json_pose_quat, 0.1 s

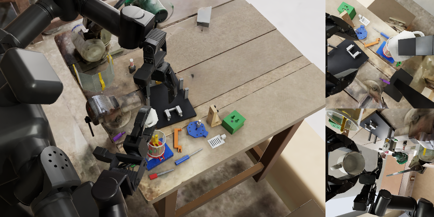R 374 -84 235, 74 67 -1, -15 18 97, 60. L 451 -12 172, -6 -23 -97, -61 78 -15, 84. Camera 103 -640 1211, 27 47 -84, 87 -49 0
{"right": {"position": [0.374, -0.084, 0.235], "rotation": [0.361, 0.209, 0.679, 0.604], "gripper": 0.060}, "left": {"position": [0.451, -0.012, 0.172], "rotation": [0.064, 0.320, -0.940, 0.100], "gripper": 0.084}}

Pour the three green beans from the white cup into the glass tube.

{"right": {"position": [0.373, -0.072, 0.242], "rotation": [0.302, 0.258, 0.673, 0.625], "gripper": 0.020}, "left": {"gripper": 0.085}}
